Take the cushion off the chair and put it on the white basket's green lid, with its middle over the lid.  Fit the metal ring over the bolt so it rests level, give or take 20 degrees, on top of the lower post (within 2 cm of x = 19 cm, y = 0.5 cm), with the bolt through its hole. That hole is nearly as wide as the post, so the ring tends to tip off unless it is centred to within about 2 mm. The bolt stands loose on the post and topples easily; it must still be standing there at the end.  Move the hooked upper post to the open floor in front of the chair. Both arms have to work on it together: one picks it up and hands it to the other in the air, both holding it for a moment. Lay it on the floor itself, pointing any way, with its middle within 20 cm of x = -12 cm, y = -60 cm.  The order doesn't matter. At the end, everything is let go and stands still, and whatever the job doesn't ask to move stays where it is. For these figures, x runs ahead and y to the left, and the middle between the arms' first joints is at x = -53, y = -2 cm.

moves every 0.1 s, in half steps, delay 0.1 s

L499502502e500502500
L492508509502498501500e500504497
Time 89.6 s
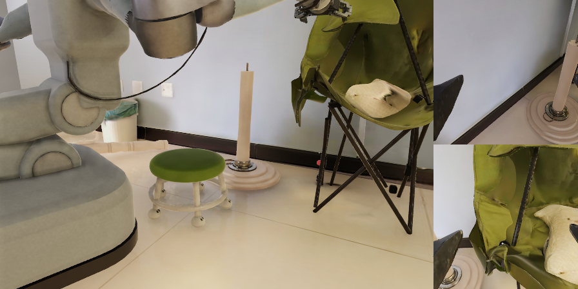C517 R581478493542525587589506456101e482488376 L407475641593523530530503405102e290491552

L483516517503494505500e501510493
L472526526505492507500e502514489
L465532531505490507500e502520486
L456542538505486510500e503524481
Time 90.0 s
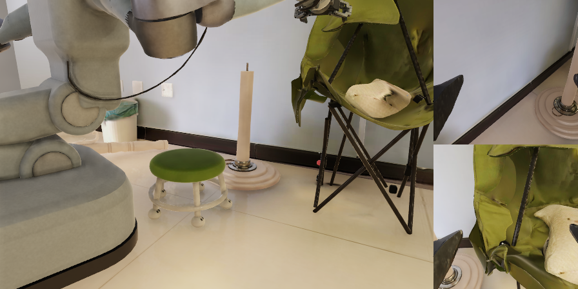C517 R581478493542525587589506456101e482488376 L403479645590526535534507406102e290493551

L447550542506486511500e504528480
L442560545505484512500e509532478
L434568548505482515500e510536477
L429576547504482517500e513540477
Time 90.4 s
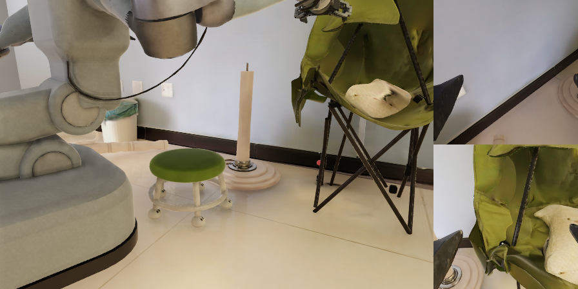C517 R581478493542525587589506456101e482488376 L392490654583532546544515411102e291499546

L425584546504480517500e515544474
L422592543503480518500e518546473
L423598536501482520500e522546474
L423606533500482521500e527548476
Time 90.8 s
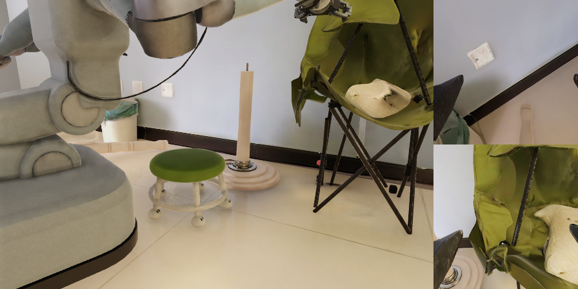C517 R581478493542525587589506456101e482488376 L376508663570542558553525419102e295507541

L424614526496482523500e530550475
L425618519494482524500e534552477
L430622513493484523500e537552476
L436628503491486522500e540552476
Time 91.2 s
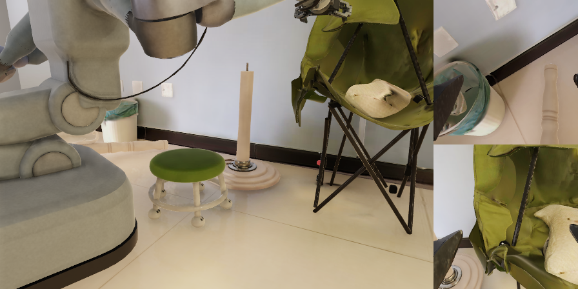C517 R581478493542525587589506456101e482488376 L359531667552554566557535426102e301517536

L445628497490486523500e544550477
L451628489489488525500e547550480
L462624483487492523500e548548481
L470622476487492523500e550546483
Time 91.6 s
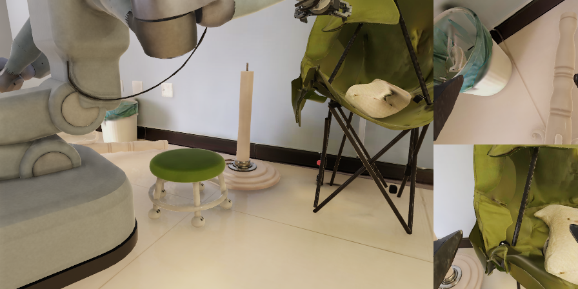C517 R581478493542525587589506456101e482488376 L347556666534567566557541429102e309527532

L481618473486494522500e551544484
L490612470486496522500e554540487
L495604469487498521500e553538488
L503594466487500518500e553534488
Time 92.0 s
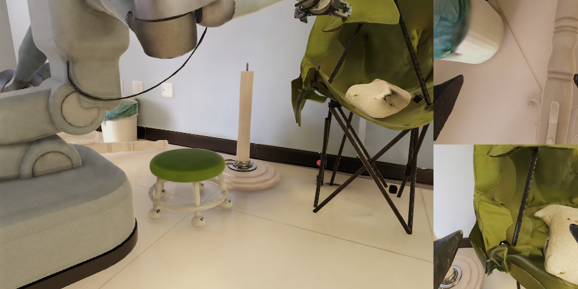C517 R581478493542525587589506456101e482488376 L341579661518578560552545427102e320536528

L508586467487500518500e550530491
L514576469487500518500e549526493
L519570469488502516500e548524494
L521560470490502515500e545522494
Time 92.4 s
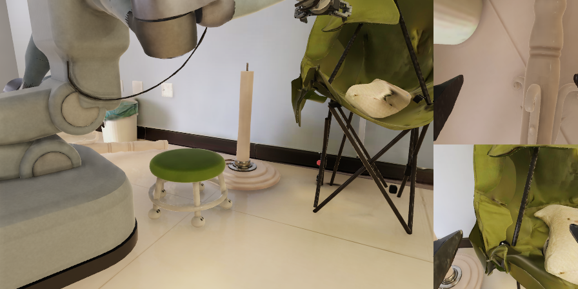C517 R581478493542525587589506456101e482488376 L342595654505584553545546423102e329542526

L521552473491502513500e539518495
L520540480492504512500e535514496
L519534482492504509500e530512497
L518526486495502506500e524508497
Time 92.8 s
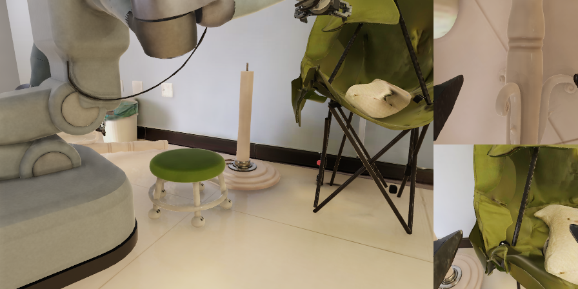C517 R581478493542525587589506456101e482488376 L345604650497588548539545420102e337545525

L515518489496502505500e518506497
L508512494e510504498
L504506498e504502498
L501504498
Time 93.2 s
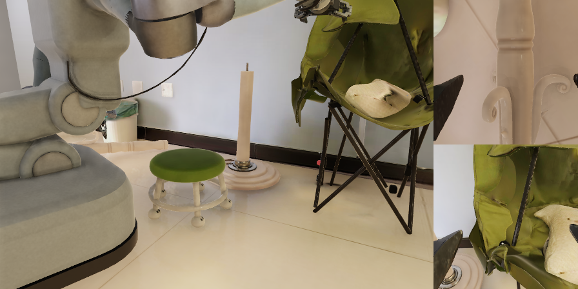C517 R581478493542525587589506456101e482488376 L347607648495588546537545419102e340546525

hold
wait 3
L492520506496496507500
L484542515494492513500
L484560521492492515500
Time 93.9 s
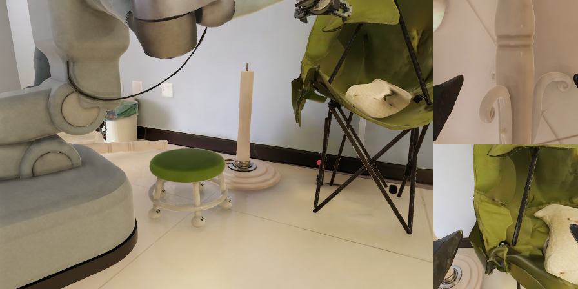C517 R581478493542525587589506456101e482488376 L345610649491589545537545419102e342546527

L482568521492492515500e548512539
L484556515494492510500e550512531
L492552515496494502500
L486548519
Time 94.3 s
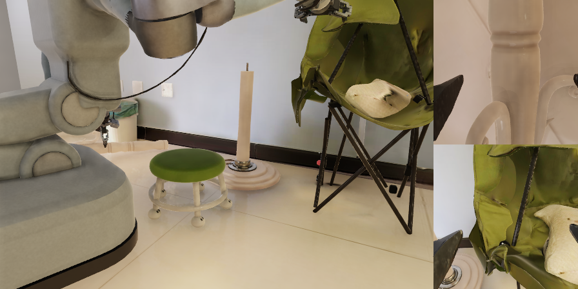C517 R581478493542525587589506456101e482488376 L343621653481589541537545419102e349548534

L487544515
L491528508
L493522508e523502513
L494520510e525502514
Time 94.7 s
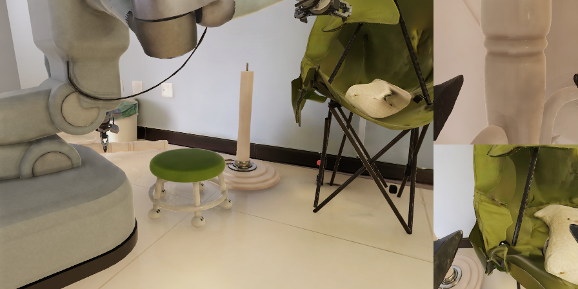C517 R581478493542525587589506456101e482488376 L340628656481589541537545419102e351548538

L498522509
L495518506
L495514506
L495512506
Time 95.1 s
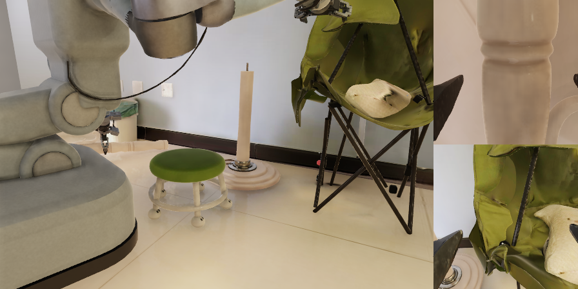C517 R581478493542525587589506456101e482488376 L340632658481589540538545419102e354549540

L495512506
L493512508
L498508506
L497502503499500502460
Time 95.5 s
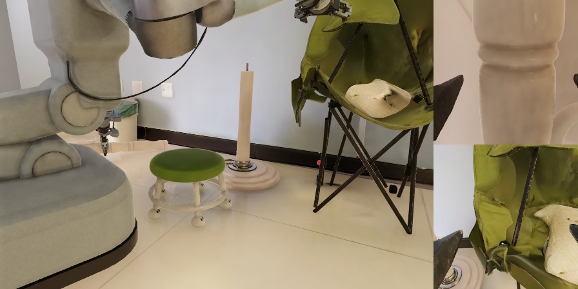C517 R581478493542525587589506456101e482488376 L339634659481590540538545419102e355548541

L499498502499500502460
L499498502500500500460
L500498500500500500460
L500500500500500500460
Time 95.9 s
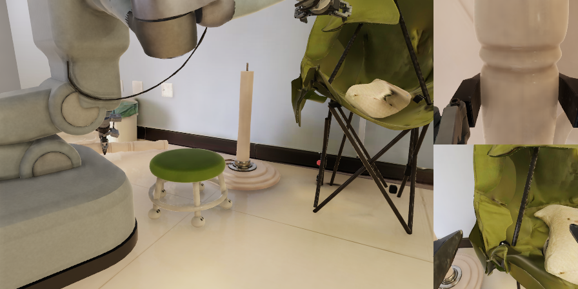C517 R581478493542525587589506456101e482488376 L339634659480589540537545419061e355548542

L501500498500500500460
L501500498500500500460
L501500498500500500460
hold
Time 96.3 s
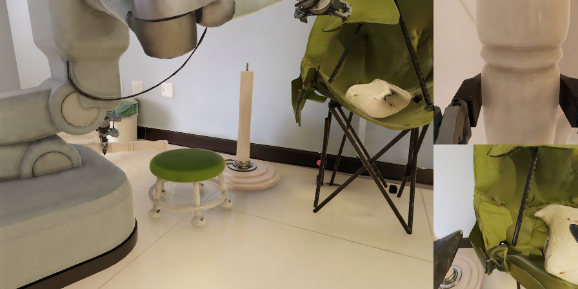C517 R581478493542525587589506456101e482488376 L339634659480589540537545419060e354548541

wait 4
L500474500
L501446498
L503406505503514500490
L501370520507526501490
L502354525511532502490
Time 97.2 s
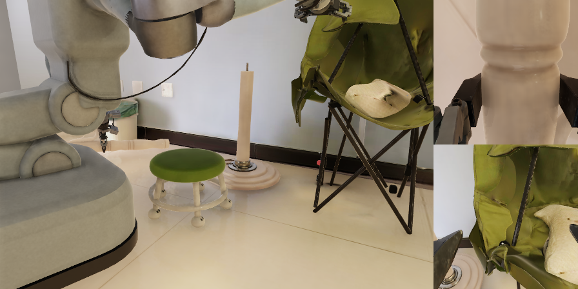C517 R581478493542525587589506456101e482488376 L341627654484592537533540414060e350548538

L503356524511532502490
L507360514509532502490
L504360514509532502490
L498402520510520501490
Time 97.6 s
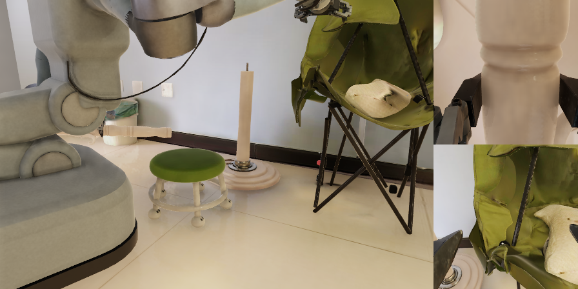C517 R581478493542525587589506456101e482488376 L343604653494591540513540409060e338545534

L496448523510506501490e475488507
L494480516e486494507
L497480519
L497476521506500502490
